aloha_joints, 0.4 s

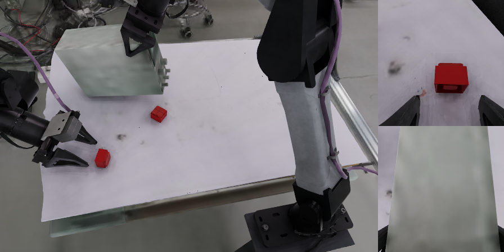R joints 30 129 128 -72 -15 -39, 411 -23 184, 11 36 -93, 95 -32 -2, 81. L joints -13 116 53 -36 57 100, 231 109 31, -29 -80 -53, -94 33 2, 52. Camera -80 8 569, 53 -21 -82, -21 -97 11
[-0.234, 2.031, 0.921, -0.629, 0.995, 1.749, 0.58, 0.521, 2.250, 2.229, -1.260, -0.266, -0.683, 0.91]

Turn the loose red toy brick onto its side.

[-0.239, 1.861, 1.095, -1.094, 0.820, 1.796, 0.69, 0.521, 2.249, 2.229, -1.263, -0.266, -0.683, 0.69]
